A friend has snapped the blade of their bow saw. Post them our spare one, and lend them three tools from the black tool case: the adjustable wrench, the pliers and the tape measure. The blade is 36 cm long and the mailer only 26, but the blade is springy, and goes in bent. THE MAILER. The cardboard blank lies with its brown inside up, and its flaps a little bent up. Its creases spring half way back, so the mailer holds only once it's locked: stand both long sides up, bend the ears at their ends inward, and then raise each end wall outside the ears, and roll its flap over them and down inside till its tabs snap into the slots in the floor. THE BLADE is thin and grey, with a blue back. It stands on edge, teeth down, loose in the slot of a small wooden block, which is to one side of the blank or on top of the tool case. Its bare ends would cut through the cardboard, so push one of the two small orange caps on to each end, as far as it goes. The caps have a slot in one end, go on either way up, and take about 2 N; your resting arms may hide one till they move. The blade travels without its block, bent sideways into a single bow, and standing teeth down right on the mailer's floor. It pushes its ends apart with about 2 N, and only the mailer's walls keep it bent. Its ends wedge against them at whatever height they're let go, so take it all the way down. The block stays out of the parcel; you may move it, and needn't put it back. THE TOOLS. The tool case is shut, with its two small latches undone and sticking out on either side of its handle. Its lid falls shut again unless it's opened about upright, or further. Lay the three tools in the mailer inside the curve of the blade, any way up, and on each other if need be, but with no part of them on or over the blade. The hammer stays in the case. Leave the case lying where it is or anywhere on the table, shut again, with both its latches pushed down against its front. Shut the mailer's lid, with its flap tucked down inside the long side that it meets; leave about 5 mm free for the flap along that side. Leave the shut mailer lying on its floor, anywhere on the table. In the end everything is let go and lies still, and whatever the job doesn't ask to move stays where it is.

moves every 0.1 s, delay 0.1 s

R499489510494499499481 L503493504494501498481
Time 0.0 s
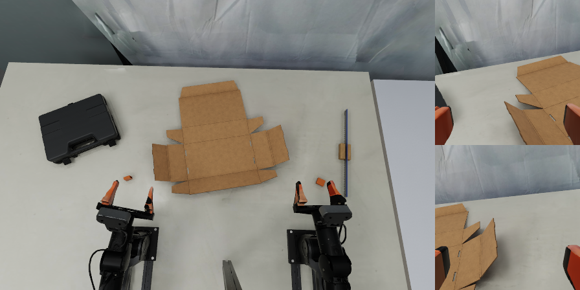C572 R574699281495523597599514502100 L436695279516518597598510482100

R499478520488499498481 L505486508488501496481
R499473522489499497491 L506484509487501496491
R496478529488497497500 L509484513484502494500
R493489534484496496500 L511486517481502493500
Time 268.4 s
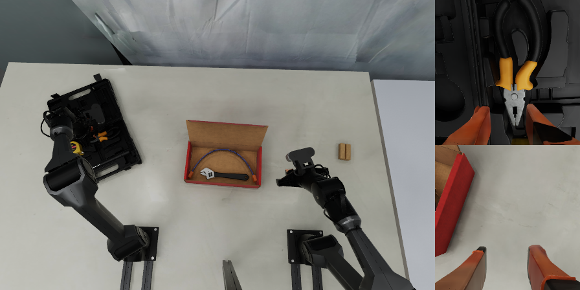C572 R563715294490591540597500524036 L377738333499600501543502410032

L499520495496499498500
L499516496
L499517497
L499514497500499500468
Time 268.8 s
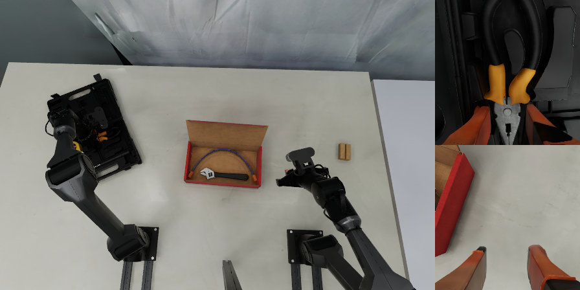C572 R563715294490591540597500524036 L377743333501600498543498410032

L499511497500499499468
L500509496499499499477
L500508496499499499477
L500508497499499499477
L500509496
L500509496
L500503497
L500498497
L500494496
L499490497
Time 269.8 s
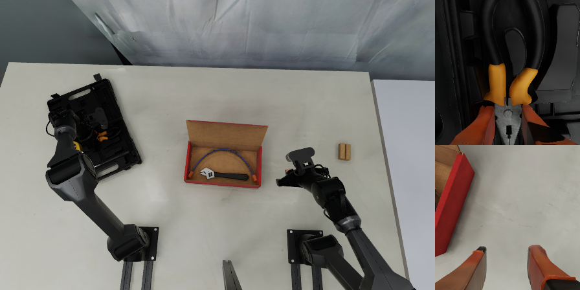C572 R563715294490591540597500524036 L377743333501600498543498410024

L499473498505499503490
L498457499511499506490
L510459495509500505490
L523470490505500503490
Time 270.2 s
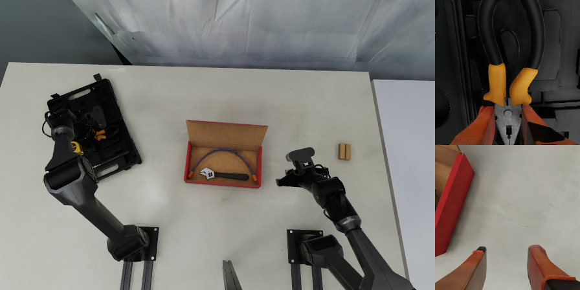C572 R563715294490591540597500524036 L377733332497600504543505410024

L533481486500501500490
L540487485
L541488486499503500490
L540488485499503500490
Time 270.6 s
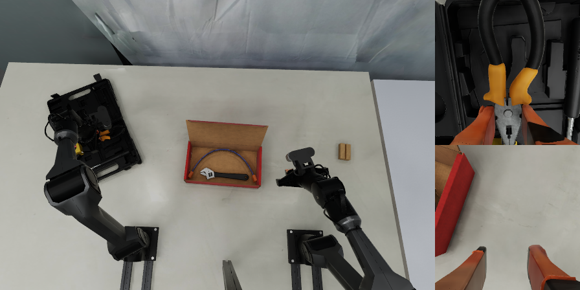C572 R563715294490591540597500524036 L389727327498600503542504409024

L540489486500504500490
L540489485500505500490
L540490485500505501490
L540492485500506501490
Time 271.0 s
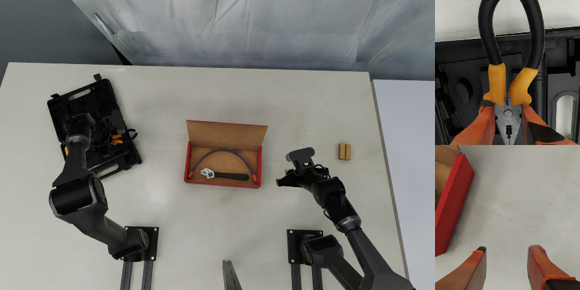C572 R563715294490591540597500524036 L401724323498600502537503407024

L540493484501506501490
L539494484501506500490
L539494484501507500490
L539495483502508500490
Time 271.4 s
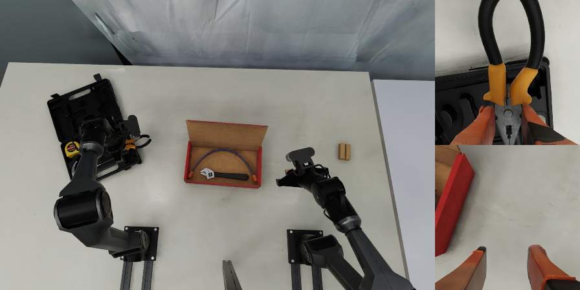C572 R563715294490591540597500524036 L415721318498600502530502405024

L539496483502508501490
L538497482502508501490
L538497481503509500490
L537498480503509500490
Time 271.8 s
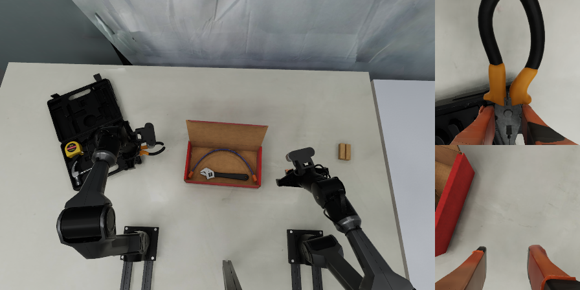C572 R563715294490591540597500524036 L429719311498600503519504402024

L537498479503510500490
L537499478503510499490
L536499478503510499490
L535500477503511499490
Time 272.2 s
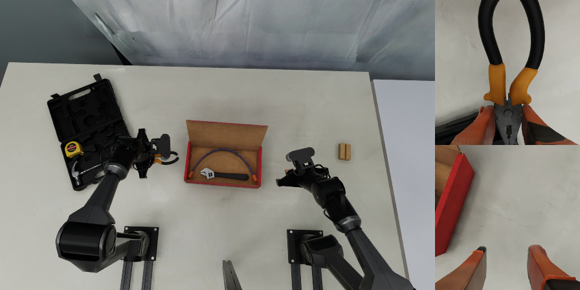C572 R563715294490591540597500524036 L442719304499600505506506400024

L536500476503512499490
L535500476504512498490
L534501475504512498490
L534501475504512497490
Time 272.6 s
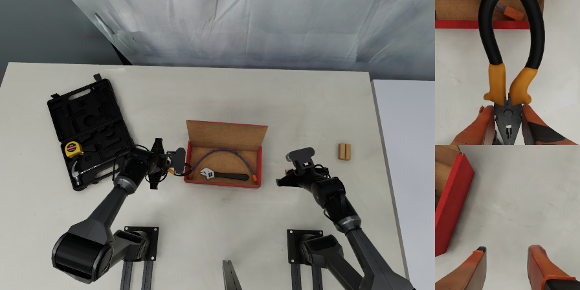C572 R563715294490591540597500524036 L454718295501600508492508401024

L534501475504512497490
L535500476503512497490
L536499476503512497490
L535499477503512496490
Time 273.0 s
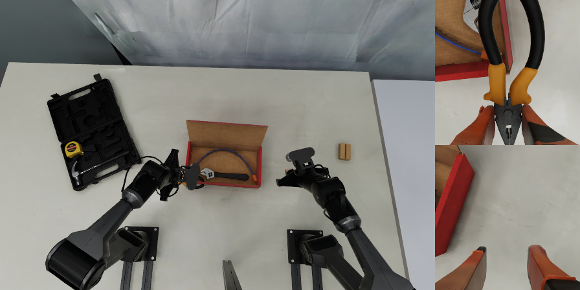C572 R563715294490591540597500524036 L466718287505599510477511403024

L537499481503510496490
L539498484503508496490
L540497488502507496490
L541498502502502497490
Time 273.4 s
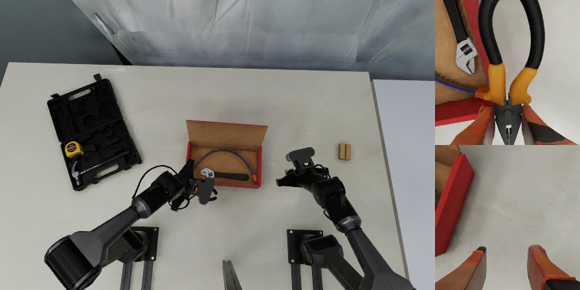C572 R563715294490591540597500524036 L478717280510599511466513407024

L541499514501497497490
L539500521501495498490
L531503529501491499490
L523506535500489500490
